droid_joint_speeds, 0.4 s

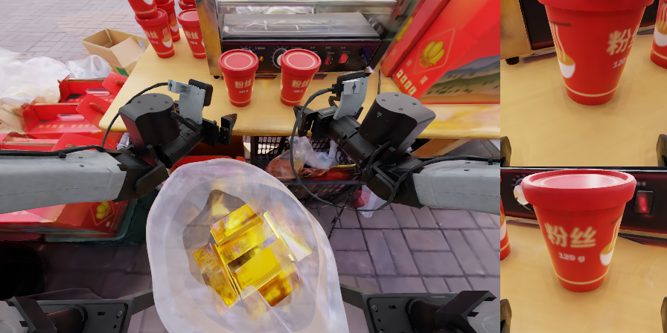R joints 24 98 41 47 5 1, 444 -171 60, 94 31 -17, 31 -95 0, 98. L joints -34 106 52 41 -7 -2, 444 79 40, 87 -43 -23, -44 -90 1, 98. Camera 109 -1 344, 49 -1 -87, -2 -100 1

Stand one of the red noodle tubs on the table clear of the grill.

[0.00, 0.00, 0.01, -0.04, 0.01, 0.02, 0.00, 0.00, 0.00, 0.01, -0.01, 0.00, 0.00, 0.00]
